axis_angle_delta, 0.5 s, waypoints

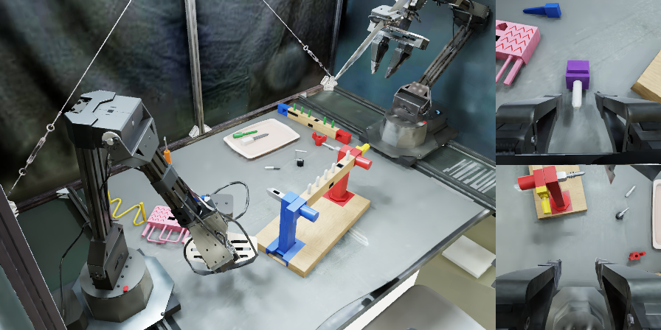R -1 -289 305, -1 45 -90, 100 1 -1, 31. L -16 227 21, 59 -44 -68, -60 -80 0, 36. Camera -573 586 755, 63 -49 -60, -62 -79 0

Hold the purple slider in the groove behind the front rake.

right position: 0.1 0.2 -0.1; rotation: -0.85 -0.31 -0.42 0.6
left position: 0.1 0.0 0.1; rotation: -0.91 -0.03 -0.41 0.2; gripper: 0.0
